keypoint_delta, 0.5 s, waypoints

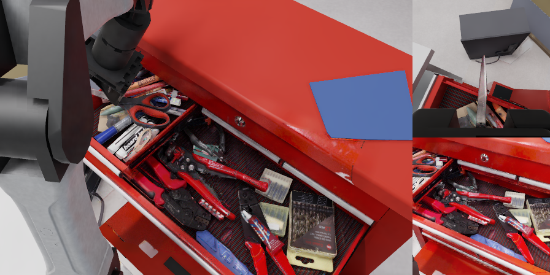R -157 514 461, -47 87 16, 35 2 94, 15. Camera 605, 0 81 59, 100 0 0

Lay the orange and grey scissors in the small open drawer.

R500499501495500486505500514
